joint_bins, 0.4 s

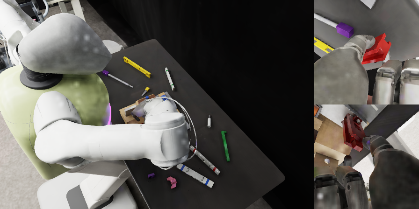R joints 119 -35 -54 113 -119 -17 23, 290 -68 125, -1 5 -100, -3 -100 -5, 35, tips -43 -71 201, -40 -113 199, -20 -74 103, 1 -77 96, 20 -84 87. L joints 39 -111 -5 119 -45 -34 -23, 208 508 60, 24 -23 -94, 18 97 -19, 23, tips -44 77 198, -42 109 198, -20 74 102, 0 76 96, 18 82 86. Camera 68 -598 1023, 30 52 -80, 86 -50 0

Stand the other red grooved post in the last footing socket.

128 128 128 128 128 128 128 100 128 128 128 128 128 128 128 128 128 128 128 128 128 128 128 129 149 148 129 85 145 149 0 128 128 128 128 128 128 128 128 128 128 128 128 128 128 128
